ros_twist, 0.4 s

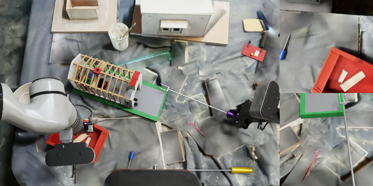R 306 -290 53, 19 42 -89, 91 -41 0, 18. L 241 177 122, 2 5 -100, -7 100 5, 32. Camera 108 2 853, 32 1 -95, 0 -100 -1

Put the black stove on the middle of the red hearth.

right_twist: {linear: {x: 0.028, y: -0.089, z: -0.007}, angular: {x: 0.00, y: 0.01, z: -0.14}}
right_gripper: {position: 0.000}
left_twist: {linear: {x: 0.000, y: 0.000, z: 0.000}, angular: {x: 0.00, y: 0.00, z: 0.00}}
left_gripper: {position: 0.032}
